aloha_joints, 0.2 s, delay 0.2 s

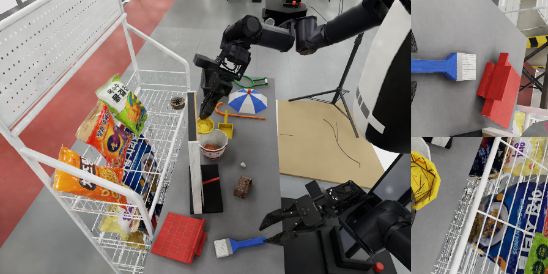R joints -41 -31 27 -92 -84 78 -35, 543 -141 124, 43 28 -86, 38 -92 -11, 4. L joints -2 60 -72 -123 54 -24 76, 311 254 46, 78 25 -58, 30 -95 0, 35. Camera 433 588 763, 9 -69 -71, -99 -13 -1
[-0.031, 1.055, -1.256, -2.140, 0.935, -0.426, 1.318, 0.37, -0.716, -0.545, 0.479, -1.603, -1.465, 1.368, -0.616, 0.05]

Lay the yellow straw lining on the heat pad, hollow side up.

[-0.031, 1.055, -1.256, -2.140, 0.935, -0.426, 1.318, 0.36, -0.722, -0.525, 0.566, -1.693, -1.559, 1.377, -0.844, 0.00]
